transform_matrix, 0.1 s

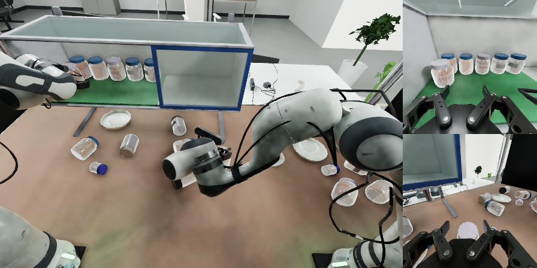R 436 -68 179, 70 -56 -44, -60 -80 4, 88. L 670 617 336, 93 -5 -36, -5 -100 2, 87. Camera -144 34 822, 71 -1 -71, 2 -100 3
right matrix: 0.372 -0.604 0.705 0.436 -0.232 -0.796 -0.559 -0.068 0.899 0.045 -0.436 0.179; gripper: 0.088
left matrix: 0.359 -0.046 0.932 0.670 0.006 -0.999 -0.051 0.617 0.933 0.024 -0.358 0.336; gripper: 0.087

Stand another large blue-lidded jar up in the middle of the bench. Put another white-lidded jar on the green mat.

right matrix: 0.435 -0.589 0.681 0.433 -0.236 -0.805 -0.544 -0.083 0.869 0.076 -0.489 0.183
left matrix: 0.350 -0.151 0.925 0.650 -0.047 -0.989 -0.143 0.578 0.936 0.006 -0.353 0.331; gripper: 0.088
